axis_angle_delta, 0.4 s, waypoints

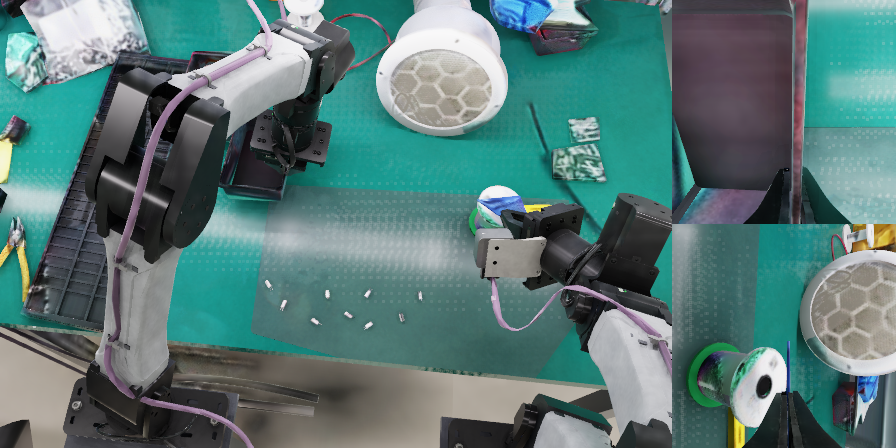R 285 -199 119, 69 47 -55, 58 8 81, 0. L 362 112 57, -4 15 -99, -6 -99 -15, 4. Camera -69 -7 840, 41 4 -91, 10 -99 0

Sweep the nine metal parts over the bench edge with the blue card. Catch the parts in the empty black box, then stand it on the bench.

right position: -0.1 0.2 0.1; rotation: -0.51 -0.22 0.83 1.2; gripper: 0.0
left position: 0.4 -0.3 1.8; rotation: -0.45 -0.87 0.21 2.1; gripper: 0.0
